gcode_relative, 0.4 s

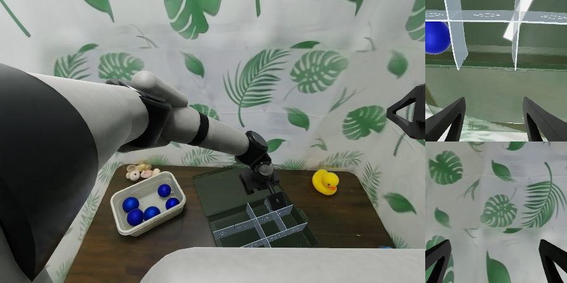R 319 -259 516, 79 -2 -61, 2 100 0, 89. L 438 -79 115, 8 0 -100, -35 94 -3, 56. Base. Camera 62 60 708, 71 0 -71, 1 -100 0

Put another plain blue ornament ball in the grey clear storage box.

T2 G91 G1 X6.2 Y61.1 Z-3.0 A-0.6 B-0.9 C1.8 S57.2
